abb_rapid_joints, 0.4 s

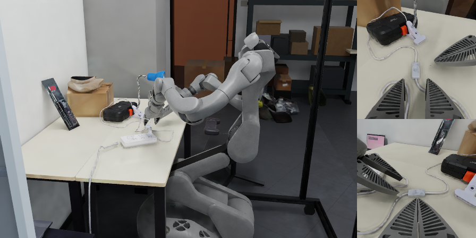R joints -101 -5 10 -142 -28 -62 60, 503 -198 57, 73 37 -57, 45 -89 0, 0. L joints 36 35 56 -110 -56 64 -6, 535 -106 56, 30 -60 -74, -89 -45 0, 53. Camera 104 1840 803, 13 -93 -34, -99 -14 0
T_ROB_R: MoveAbsJ [-101.2,-4.9,10.5,-141.9,-28.3,-61.6,59.6], vmax, fine, tool0;
T_ROB_R: g_MoveTo 0.0;
T_ROB_L: MoveAbsJ [36.0,34.7,55.8,-109.5,-56.1,63.7,-5.5], vmax, fine, tool0;
T_ROB_L: g_MoveTo 53.1;

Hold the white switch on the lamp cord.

T_ROB_R: MoveAbsJ [-101.3,-4.8,10.6,-141.8,-28.3,-61.4,59.8], vmax, fine, tool0;
T_ROB_L: MoveAbsJ [34.8,35.2,57.4,-109.2,-57.6,62.2,-4.5], vmax, fine, tool0;
T_ROB_L: g_MoveTo 54.2;
